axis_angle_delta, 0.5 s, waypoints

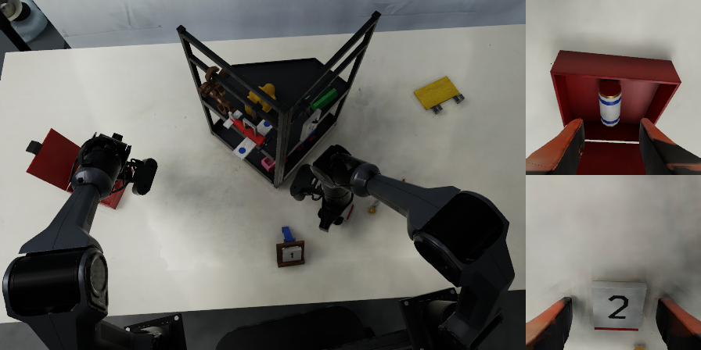R 262 -131 14, -14 -22 -97, 86 -51 -1, 72. L 364 401 70, 13 42 -90, -95 30 0, 45. Camera 73 59 874, 31 -2 -95, -8 -100 -1

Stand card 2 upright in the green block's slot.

right position: 0.0 -0.1 -0.1; gripper: 3.3
left position: 0.0 0.0 0.0; gripper: 4.5
